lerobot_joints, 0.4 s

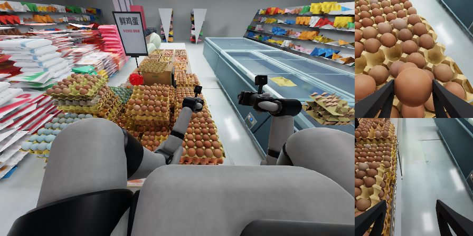R joints 7 21 27 -145 36 71 6, 546 -319 421, 91 -7 -41, -8 -100 0, 60. L joints -3 -13 -26 -104 -4 59 6, 627 -69 307, 77 -29 -57, -35 -94 0, 45. Torso joints 700. Base. Camera 62 62 738, 70 0 -72, 1 -100 1
{"right_j1.pos": 7.1, "right_j2.pos": 20.5, "right_j3.pos": 27.3, "right_j4.pos": -145.1, "right_j5.pos": 36.1, "right_j6.pos": 71.0, "right_j7.pos": 6.1, "right_grip.pos": 66, "left_j1.pos": -3.1, "left_j2.pos": -13.3, "left_j3.pos": -26.3, "left_j4.pos": -103.9, "left_j5.pos": -4.5, "left_j6.pos": 59.5, "left_j7.pos": 6.4, "left_grip.pos": 50, "t1.pos": 700.0, "forward.pos": 0.0, "left.pos": 0.0, "turn_left.pos": 0.0}

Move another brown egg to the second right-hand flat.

{"right_j1.pos": 7.1, "right_j2.pos": 20.5, "right_j3.pos": 27.3, "right_j4.pos": -145.1, "right_j5.pos": 36.1, "right_j6.pos": 71.0, "right_j7.pos": 6.1, "right_grip.pos": 66, "left_j1.pos": -0.3, "left_j2.pos": -19.7, "left_j3.pos": -27.6, "left_j4.pos": -98.1, "left_j5.pos": -12.2, "left_j6.pos": 56.8, "left_j7.pos": 3.8, "left_grip.pos": 44, "t1.pos": 700.0, "forward.pos": 0.0, "left.pos": 0.1, "turn_left.pos": 0.0}
